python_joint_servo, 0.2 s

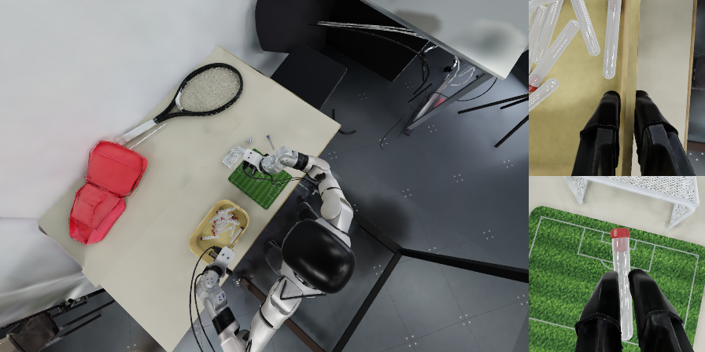R joints -52 -46 17 2 90 70 -40, 359 -141 59, 58 14 -80, 24 -97 0, 10. L joints -3 82 -5 -15 -23 7 -61, 210 190 50, 12 -54 -83, -99 -8 -9, 5. Camera 162 23 880, 15 -19 -97, -79 -61 0
right.servo_j([-0.906, -0.803, 0.301, 0.039, 1.567, 1.218, -0.701])
right.gripper.move(0.010)
left.servo_j([-0.053, 1.433, -0.093, -0.260, -0.408, 0.128, -1.070])
left.gripper.move(0.005)

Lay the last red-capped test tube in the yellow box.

right.servo_j([-0.923, -0.767, 0.290, 0.009, 1.635, 1.217, -0.817])
right.gripper.move(0.000)
left.gripper.move(0.000)
